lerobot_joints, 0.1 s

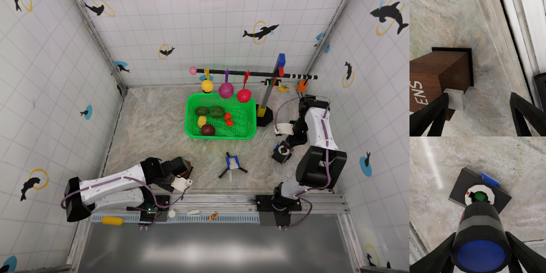R joints -14 88 76 -78 0 -96, 253 -371 146, -1 -1 -100, 99 -15 0, 46. L joints -65 53 38 -64 -9 52, 93 171 87, 22 -10 -97, -88 42 -25, 62. Camera -177 1 945, 50 4 -87, 1 -100 -4
{"right_j1.pos": -13.9, "right_j2.pos": 88.0, "right_j3.pos": 75.9, "right_j4.pos": -78.1, "right_j5.pos": 0.3, "right_j6.pos": -95.8, "right_grip.pos": 48, "left_j1.pos": -64.8, "left_j2.pos": 53.4, "left_j3.pos": 38.4, "left_j4.pos": -64.0, "left_j5.pos": -8.7, "left_j6.pos": 52.3, "left_grip.pos": 65}

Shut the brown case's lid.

{"right_j1.pos": -13.9, "right_j2.pos": 88.0, "right_j3.pos": 75.9, "right_j4.pos": -78.1, "right_j5.pos": 0.3, "right_j6.pos": -95.8, "right_grip.pos": 0, "left_j1.pos": -65.5, "left_j2.pos": 51.6, "left_j3.pos": 36.5, "left_j4.pos": -62.7, "left_j5.pos": -10.7, "left_j6.pos": 49.3, "left_grip.pos": 65}
